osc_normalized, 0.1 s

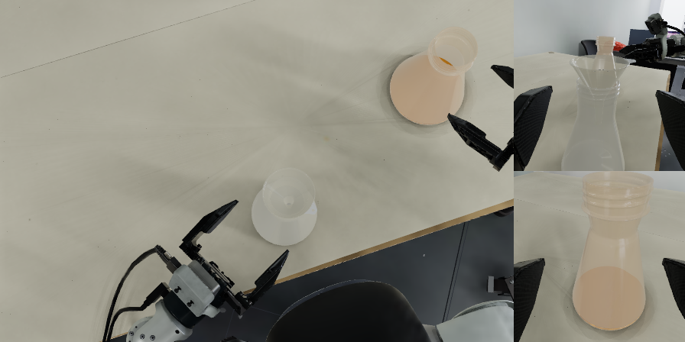R 255 -305 119, 89 42 -19, 42 -91 -1, 82. L 198 14 136, 37 -92 16, -93 -37 1, 78. Camera 93 55 933, 21 -9 -97, -37 -93 0

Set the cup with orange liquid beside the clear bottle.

[0.006, -0.015, 0.005, -0.004, 0.005, -0.011, -1.00, 0.000, 0.000, 0.000, 0.000, 0.000, 0.000, -0.92]
